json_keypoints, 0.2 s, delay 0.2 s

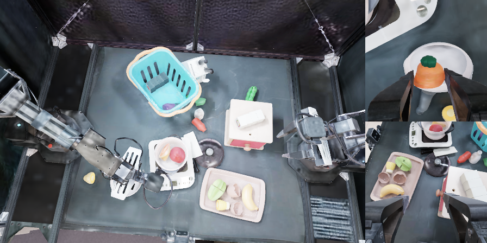R -37 -263 242, -11 64 -76, 99 16 0, 48. L -135 179 87, 1 -8 -100, -97 23 -2, 36. Camera -234 21 923, 34 1 -94, 7 -100 2
{"right": {"points": [-24.1, -339.5, 333.8, -70.6, -268.5, 242.3, -3.2, -257.3, 242.3]}, "left": {"points": [-135.8, 188.1, 206.5, -162.3, 184.9, 86.2, -107.5, 172.2, 87.6]}}

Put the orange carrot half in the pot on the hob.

{"right": {"points": [-24.3, -339.7, 333.9, -71.0, -268.6, 242.5, -2.8, -257.4, 242.5]}, "left": {"points": [-133.1, 176.3, 232.6, -137.6, 156.1, 113.9, -117.1, 158.0, 114.6]}}
